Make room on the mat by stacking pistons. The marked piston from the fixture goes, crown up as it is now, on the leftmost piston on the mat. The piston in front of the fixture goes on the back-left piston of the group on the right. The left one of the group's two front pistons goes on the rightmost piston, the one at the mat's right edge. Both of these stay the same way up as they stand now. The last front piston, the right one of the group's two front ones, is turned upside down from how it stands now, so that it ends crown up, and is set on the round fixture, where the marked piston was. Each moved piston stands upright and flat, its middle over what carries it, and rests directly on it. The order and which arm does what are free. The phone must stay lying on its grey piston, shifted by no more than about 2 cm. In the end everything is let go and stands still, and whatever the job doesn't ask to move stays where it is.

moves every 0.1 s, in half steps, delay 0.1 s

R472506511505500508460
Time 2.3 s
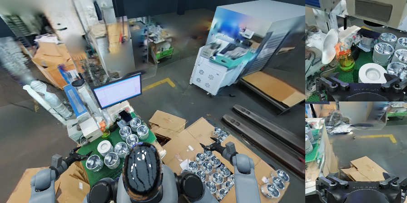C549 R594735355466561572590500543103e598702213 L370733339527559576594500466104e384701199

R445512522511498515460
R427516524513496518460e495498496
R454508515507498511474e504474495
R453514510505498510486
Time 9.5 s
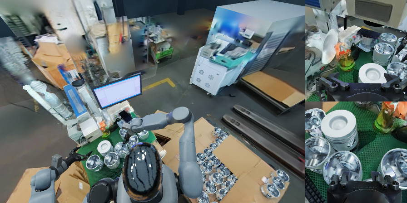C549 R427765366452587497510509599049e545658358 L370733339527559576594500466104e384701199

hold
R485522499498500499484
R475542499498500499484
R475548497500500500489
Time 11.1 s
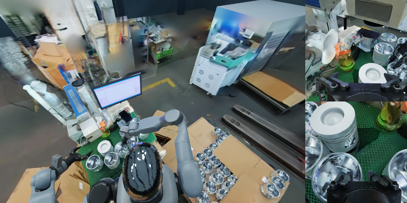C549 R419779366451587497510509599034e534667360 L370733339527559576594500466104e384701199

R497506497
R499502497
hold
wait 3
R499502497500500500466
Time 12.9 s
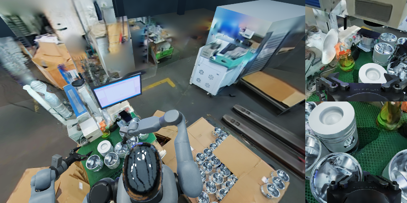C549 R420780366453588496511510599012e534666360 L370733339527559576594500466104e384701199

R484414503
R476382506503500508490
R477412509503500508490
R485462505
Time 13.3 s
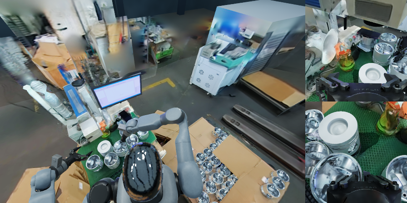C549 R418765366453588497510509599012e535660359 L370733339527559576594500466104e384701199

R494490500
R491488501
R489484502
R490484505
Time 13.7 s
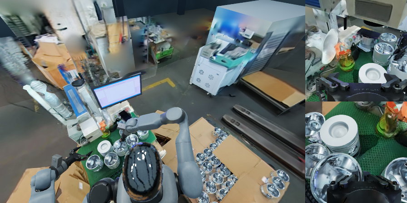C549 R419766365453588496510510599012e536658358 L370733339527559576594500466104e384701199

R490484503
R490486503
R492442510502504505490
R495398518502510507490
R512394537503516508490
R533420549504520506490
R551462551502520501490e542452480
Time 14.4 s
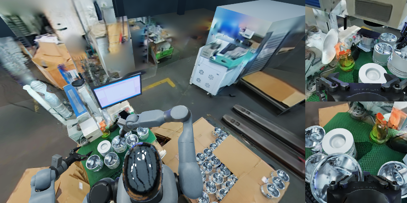C549 R422751370451587500518510598012e542651356 L370733339527559576594500466104e384701199

R550478549501520503490e534456479
R551484551503520503490
R533488536504514501490
R531488535501514503490
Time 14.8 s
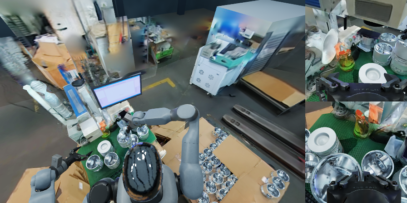C549 R434749380452588508533509594012e551644353 L370733339527559576594500466104e384701199

R538486540500516504490e525474484
R554486555503522503490e529470479
R535484543504514501490
R531486535501510503490
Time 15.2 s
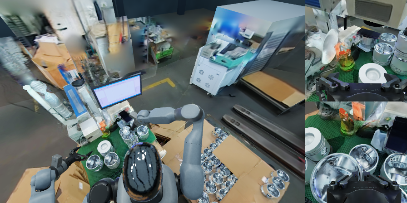C549 R442749386453587513543510590012e555642351 L370733339527559576594500466104e384701199

R541486543501514503490
R557488558504518501490e528480483
R536486541504512501490e509472482
R531484535503508503490
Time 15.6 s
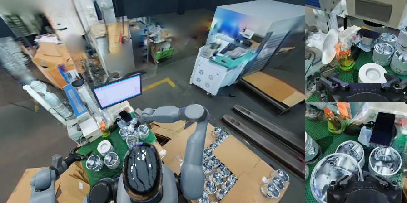C549 R452749394455588517551510586012e560640349 L370733339527559576594500466104e384701199

R539484543503508503490
R556488555504510501490
R537486544504508501490
R533486542503506503490e505480487
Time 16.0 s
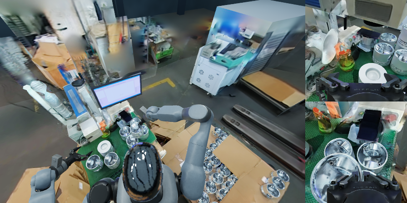C549 R462749401456588520556510582012e565638346 L370733339527559576594500466104e384701199

R539490545503506503490e501478485
R548492553504510500490
R524488537504506501490
R509496523
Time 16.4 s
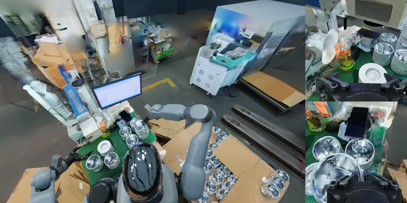C549 R470750407457588521559510580012e565637345 L370733339527559576594500466104e384701199

R506508517e487490499
R511514521504504501490e483490500
R507502520
R497494514
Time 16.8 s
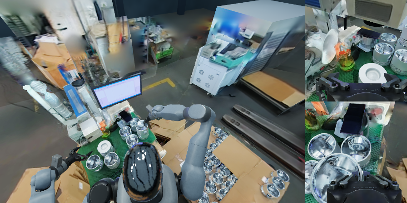C549 R472754408457588521559510580012e564636346 L370733339527559576594500466104e384701199

R496498509
R499504508e487494499
R500504506502500501490e485492499
R500500506
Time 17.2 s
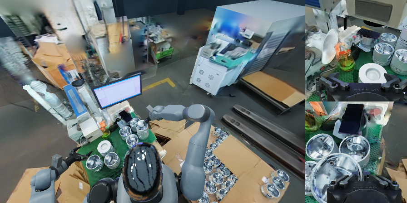C549 R472756408456587522560510580012e563636346 L370733339527559576594500466104e384701199

R500504504
R501508503501500498490
R503510503
R503508503
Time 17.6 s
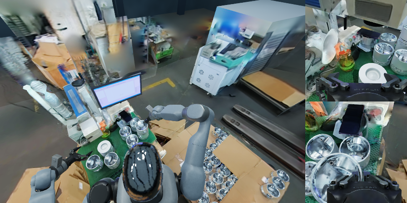C549 R471756408456587522559510580012e562636346 L370733339527559576594500466104e384701199

R506508502
R506508502
R506508502
R504508501
R504508501
R506508502
R506508502
R506508502501500498523
R506508502501500498523
R506508500501500498519
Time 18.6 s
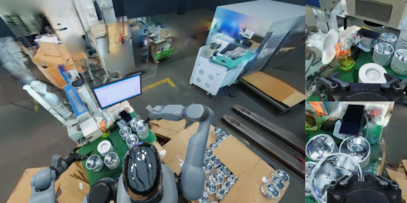C549 R471756408456587522559510580020e562636346 L370733339527559576594500466104e384701199

R506506502501502498506
R506506502
R506506500
R504506500
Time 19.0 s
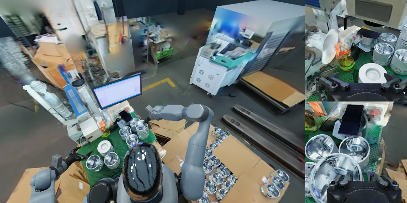C549 R471756409456587522560510580033e562635345 L370733339527559576594500466104e384701199

R510472495
R516440491500498500500
R508426484502494501500
R504438474504492500500
R477468459505486498500
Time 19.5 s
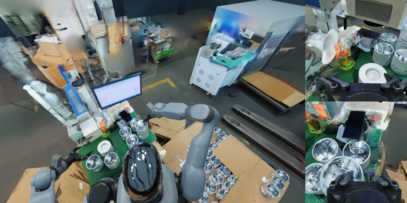C549 R472743405455587522557509582033e565630341 L370733339527559576594500466104e384701199

R459492455507482498500
R456504458505482498500
R457506462505484498500e473492505
R448508461507482498500
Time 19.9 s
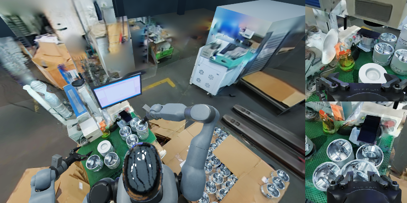C549 R464741398453586520548507587033e563627339 L370733339527559576594500466104e384701199

R446512456507480498500
R469510475504488500500
R469512473503490499500
R458514465505486498500
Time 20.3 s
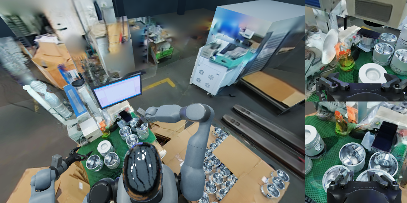C549 R454742391450585517538504592033e557627341 L370733339527559576594500466104e384701199

R444516455505480498500e484526524
R469514473503488499500e501528520
R474518473501492503500
R467524464502490501500
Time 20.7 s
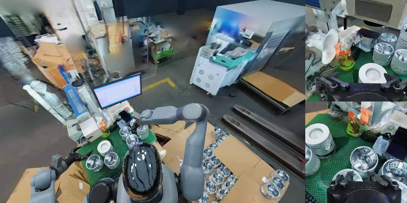C549 R444743384448584515528501596033e554631345 L370733339527559576594500466104e384701199

R456532447500486500500
R473520469502490501500e500532522
R479522471500492500500e508542524
R468528460497492503500
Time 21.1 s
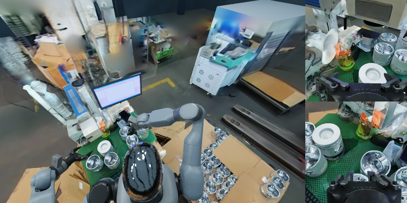C549 R437747376446584511521501598033e551634347 L370733339527559576594500466104e384701199

R458534448499488504500
R476524467500492500500
R477524465497496501500e498542523
R466528459496496505500e500558528
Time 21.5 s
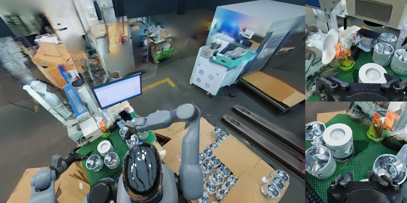C549 R430752367444583506515503599033e548640351 L370733339527559576594500466104e384701199

R460536446492494505500
R476524467
R475520471495500502500e492544516
R464526465494502504500e491562522
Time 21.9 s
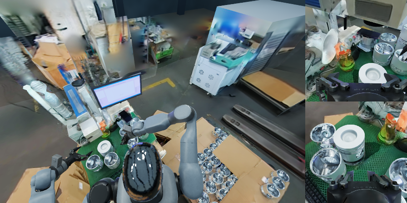C549 R423756359441581501512508599033e545649355 L370733339527559576594500466104e384701199

R463532452490502505500
R476522467493500502500
R481518478495500502500
R478518479497502503500e498548512
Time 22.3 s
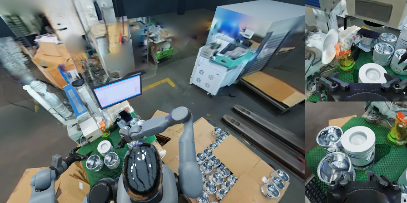C549 R416760351438579496512514598033e543659359 L370733339527559576594500466104e384701199

R481520478495502502500e499554513
R484514479
R491512490497502501500
R491512490
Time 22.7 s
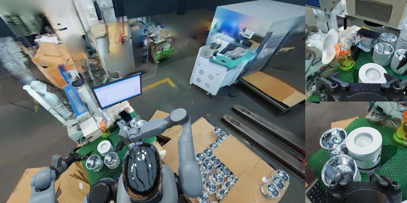C549 R412762347437578494513518598033e542665360 L370733339527559576594500466104e384701199

R494512493e500530504
R494510493e503530503
R495508496497500501500
R496508499
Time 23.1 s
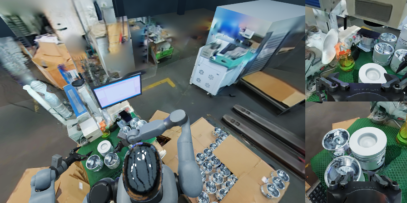C549 R410764344436577493513520597033e541669361 L370733339527559576594500466104e384701199

R496510499
R499510497
R500508500
R501506503e504512501
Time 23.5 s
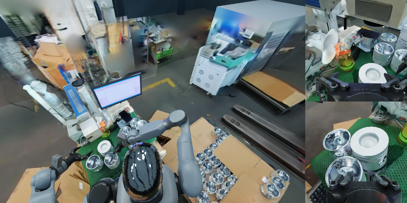C549 R409764343436577492513520597033e541671361 L370733339527559576594500466104e384701199

R501506503e504512501
R503504503
R504504506
R504506506
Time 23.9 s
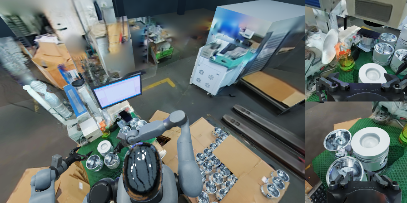C549 R409764343436577492513520597033e541672361 L370733339527559576594500466104e384701199

R503506503
R503506503
R505506504
R505506504
R503506503
R503506503
R503506503
R503506503
R503506503
R503504503
R504502501
hold
R487526499
R477544498
R478548496
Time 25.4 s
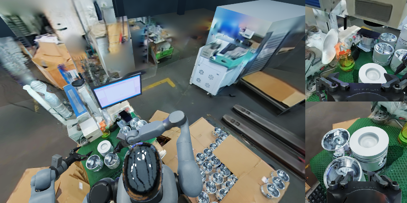C549 R407769343436577493512520597033e539675361 L370733339527559576594500466104e384701199

R487526501e495540502
R489520502e500542500
R485520501
R487522499
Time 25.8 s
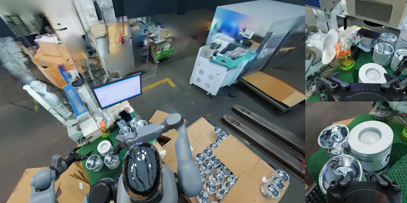C549 R405774343437577493513519597033e536681361 L370733339527559576594500466104e384701199

R488518498
R491516501
R493512502e501524498
R496510500e503526499
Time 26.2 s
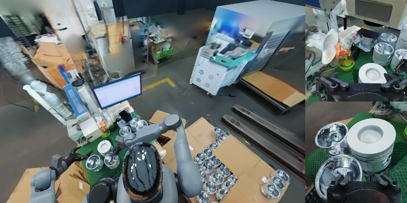C549 R403778343437577493512519597033e534685361 L370733339527559576594500466104e384701199

R494508498
R495508502
R493508502
R494506500
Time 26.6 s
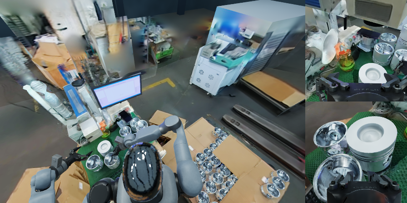C549 R401779343437577493513520597033e534688361 L370733339527559576594500466104e384701199

hold
hold
hold
hold
R501500498499500502467
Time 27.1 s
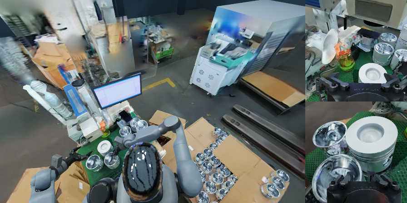C549 R401779343437577493513519597033e533688361 L370733339527559576594500466104e384701199

R501500498499500502467
R503502499500500500478
R503502499499500497487
R503502499498500499487
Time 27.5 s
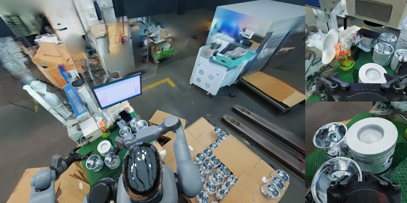C549 R401779343436576493513519597014e533688361 L370733339527559576594500466104e384701199

R503502499498500499487
R503502497
R503502497
R503502499
hold
R504478491
R506456483
R502418484
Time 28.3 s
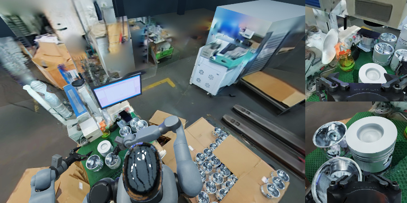C549 R403779342437578493514519597014e534687361 L370733339527559576594500466104e384701199

R488382487
R479406494502498507490
R484454496
R495488496
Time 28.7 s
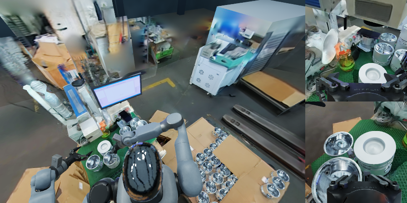C549 R403765341438578493513519597014e536680361 L370733339527559576594500466104e384701199

R491484495
R489480496
R489482496
R489482496
R491484496
R491484496
R490440503499502504490
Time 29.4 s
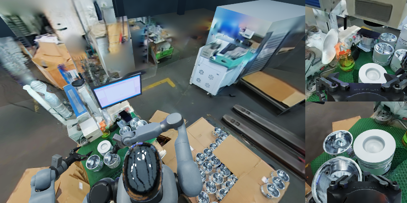C549 R403766341438578493513519597014e536679361 L370733339527559576594500466104e384701199

R489400511500504506490
R502398533502510507490
R524426550501514503490
R545466556503516499490e545450494
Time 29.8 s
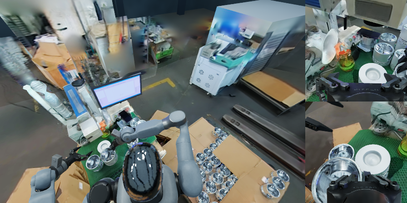C549 R403750344435576495517520596014e540672361 L370733339527559576594500466104e384701199

R548482554502516501490e546454492
R550492553502516501490
R548498559500516500490
R543494561500518500490
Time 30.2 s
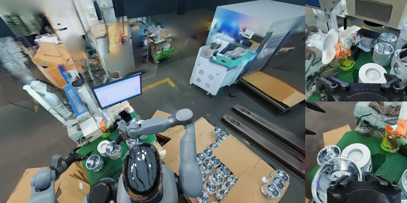C549 R413746355435576503528520594014e550666359 L370733339527559576594500466104e384701199

R540494562500518500490e536478490
R532496568502518501490e524478492
R525498574502520501490
R521498579500520500490
